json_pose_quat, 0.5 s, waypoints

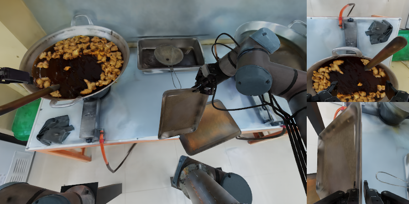R 415 -263 329, 12 33 -94, 98 12 17, 12. L 370 365 503, 46 0 -89, 0 100 0, 88. Camera 80 -6 856, 47 -9 -88, -10 -99 5
{"right": {"position": [0.415, -0.263, 0.329], "rotation": [0.061, -0.641, -0.746, -0.168], "gripper": 0.012}, "left": {"position": [0.370, 0.365, 0.503], "rotation": [0.235, 0.002, 0.972, 0.001], "gripper": 0.088}}

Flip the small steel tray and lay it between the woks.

{"right": {"position": [0.432, -0.070, 0.294], "rotation": [0.020, -0.704, -0.705, -0.082], "gripper": 0.000}}
